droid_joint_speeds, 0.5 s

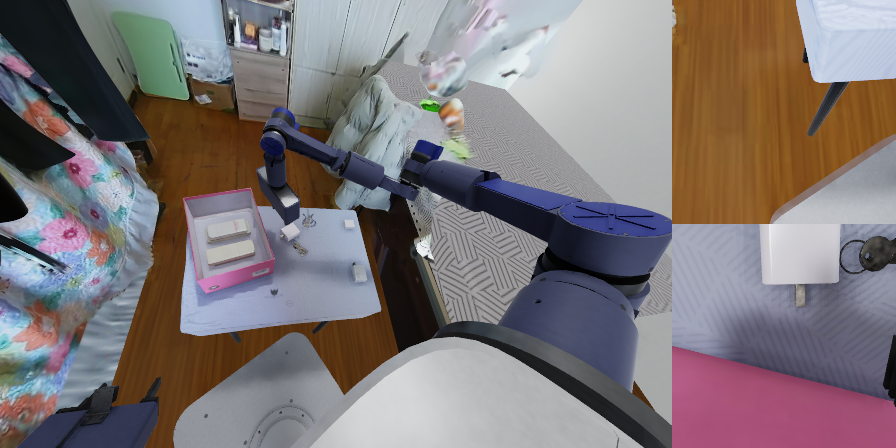R joints -14 65 34 -85 49 106 134, 560 -295 139, 1 -14 -99, -100 -2 -1, 65. L joints 73 77 -32 -125 16 75 -27, 346 160 117, 54 -34 -77, -53 -85 1, 82. Base. Head -40 62. Camera 205 -47 746, 31 -51 -80, -59 -76 25

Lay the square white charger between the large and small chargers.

[0.02, -0.20, -0.06, -0.13, 0.13, -0.02, -0.08, 0.20, 0.00, 0.00, 0.00, 0.00, 0.00, 0.00, 0.00, 0.00, 0.000, 0.000, -0.007, 0.00, 0.00]
